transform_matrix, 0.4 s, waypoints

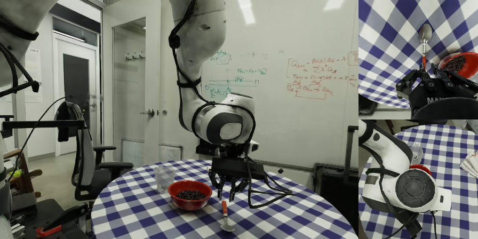R 578 -117 64, 14 16 -98, -48 88 8, 29. Camera 19 -385 374, 76 65 -9, 65 -76 2
matrix: -0.868 -0.477 0.138 0.578 -0.455 0.875 0.162 -0.117 -0.198 0.078 -0.977 0.064; gripper: 0.029

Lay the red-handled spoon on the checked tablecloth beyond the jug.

matrix: -0.863 -0.483 0.151 0.582 -0.463 0.874 0.147 -0.122 -0.203 0.057 -0.978 0.058
